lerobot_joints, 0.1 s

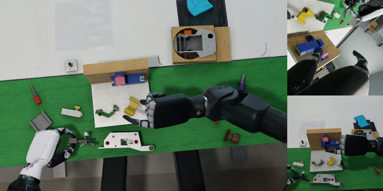R joints -71 -40 89 8 -57 -7 -56, 407 33 178, 36 80 -48, -52 60 60, 65, tips 6 84 175, 8 166 187, -6 94 121, -25 98 124, -43 98 120. L joints -1 23 12 -36 37 19 -56, 339 218 54, 4 -71 -71, 100 1 5, 15, tips 4 119 162, 5 160 167, 14 113 108, 34 116 106, 51 119 104. Camera 306 23 1218, 13 -1 -99, -5 -100 0
{"right_j1.pos": -70.6, "right_j2.pos": -39.9, "right_j3.pos": 88.6, "right_j4.pos": 7.6, "right_j5.pos": -57.0, "right_j6.pos": -7.1, "right_j7.pos": -55.7, "right_grip.pos": 71, "right_thumb_x.pos": 6.3, "right_thumb_y.pos": 84.5, "right_thumb_z.pos": 175.3, "right_index_x.pos": 7.7, "right_index_y.pos": 165.6, "right_index_z.pos": 186.8, "right_middle_x.pos": -6.4, "right_middle_y.pos": 94.3, "right_middle_z.pos": 120.6, "right_ring_x.pos": -24.6, "right_ring_y.pos": 97.7, "right_ring_z.pos": 123.7, "right_little_x.pos": -42.9, "right_little_y.pos": 98.4, "right_little_z.pos": 120.0, "left_j1.pos": -0.6, "left_j2.pos": 23.5, "left_j3.pos": 12.4, "left_j4.pos": -36.4, "left_j5.pos": 36.5, "left_j6.pos": 19.3, "left_j7.pos": -56.3, "left_grip.pos": 16, "left_thumb_x.pos": 4.4, "left_thumb_y.pos": 119.0, "left_thumb_z.pos": 161.9, "left_index_x.pos": 5.2, "left_index_y.pos": 159.7, "left_index_z.pos": 166.9, "left_middle_x.pos": 13.9, "left_middle_y.pos": 112.7, "left_middle_z.pos": 108.3, "left_ring_x.pos": 34.5, "left_ring_y.pos": 115.7, "left_ring_z.pos": 106.2, "left_little_x.pos": 51.2, "left_little_y.pos": 119.4, "left_little_z.pos": 104.3}

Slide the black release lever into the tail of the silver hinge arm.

{"right_j1.pos": -73.2, "right_j2.pos": -37.9, "right_j3.pos": 91.1, "right_j4.pos": 9.3, "right_j5.pos": -64.6, "right_j6.pos": -8.2, "right_j7.pos": -58.4, "right_grip.pos": 79, "right_thumb_x.pos": 6.3, "right_thumb_y.pos": 85.0, "right_thumb_z.pos": 175.2, "right_index_x.pos": 7.7, "right_index_y.pos": 164.8, "right_index_z.pos": 186.9, "right_middle_x.pos": -6.4, "right_middle_y.pos": 94.3, "right_middle_z.pos": 120.6, "right_ring_x.pos": -24.6, "right_ring_y.pos": 97.7, "right_ring_z.pos": 123.7, "right_little_x.pos": -42.9, "right_little_y.pos": 98.4, "right_little_z.pos": 119.9, "left_j1.pos": -0.6, "left_j2.pos": 23.5, "left_j3.pos": 12.4, "left_j4.pos": -36.4, "left_j5.pos": 36.5, "left_j6.pos": 19.3, "left_j7.pos": -56.3, "left_grip.pos": 0, "left_thumb_x.pos": 4.4, "left_thumb_y.pos": 118.2, "left_thumb_z.pos": 162.2, "left_index_x.pos": 5.2, "left_index_y.pos": 160.3, "left_index_z.pos": 167.0, "left_middle_x.pos": 13.9, "left_middle_y.pos": 112.7, "left_middle_z.pos": 108.3, "left_ring_x.pos": 34.5, "left_ring_y.pos": 115.7, "left_ring_z.pos": 106.2, "left_little_x.pos": 51.2, "left_little_y.pos": 119.4, "left_little_z.pos": 104.3}
